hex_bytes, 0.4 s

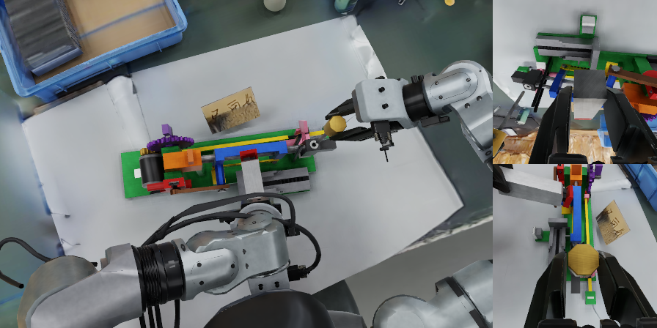R 126 620 165, -78 61 -12, -15 0 99, 24. L 17 641 47, 1 96 28, -99 6 -16, 26. Camera 824, 0 98 18, 100 0 0

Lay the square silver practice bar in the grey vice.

800800800800800800FFF8617FF8457AC81D830FFF
